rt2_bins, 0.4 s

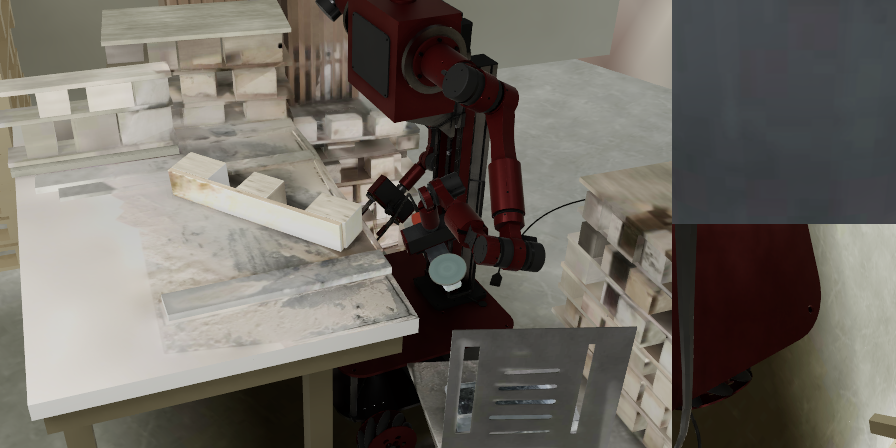R -24 -204 -222, 78 14 -61, 62 -27 74, 91. L 0 266 -32, -36 -34 -87, -93 19 31, 59. Camera 1002 1906 1270, -33 -78 -54, -92 39 0

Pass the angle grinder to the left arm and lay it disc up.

0 94 102 169 117 115 122 1 128 128 128 128 128 128 207
